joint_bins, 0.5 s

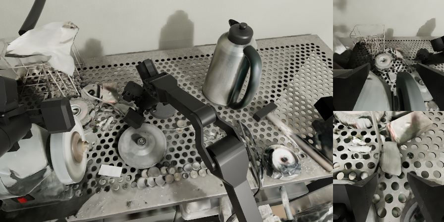R joints 21 141 117 -37 -22 -33, 525 35 32, 30 50 -81, 86 -51 0, 54. L joints -1 69 78 -42 1 -1, 359 219 314, 83 -3 -56, -3 -100 1, 86. Camera 65 -5 666, 56 -10 -82, -17 -99 1

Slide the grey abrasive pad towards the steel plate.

130 137 132 134 129 130 164 128 128 128 128 128 128 255
